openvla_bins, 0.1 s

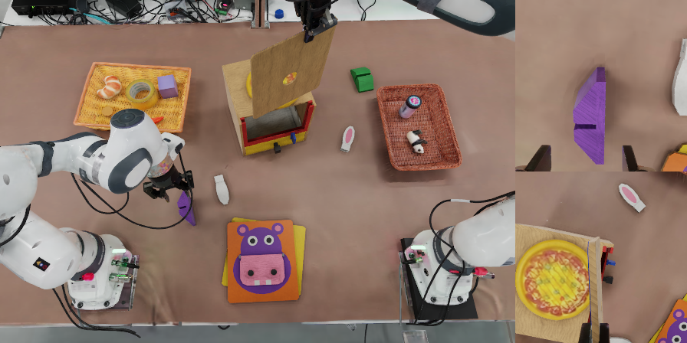R 109 -299 669, 0 37 93, 50 80 -32, 6. L -244 74 934, 7 52 85, 96 -27 9, 56. Camera 1034, -1 -35 -94

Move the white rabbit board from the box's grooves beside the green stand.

131 125 129 128 125 119 0 128 128 128 128 128 128 170
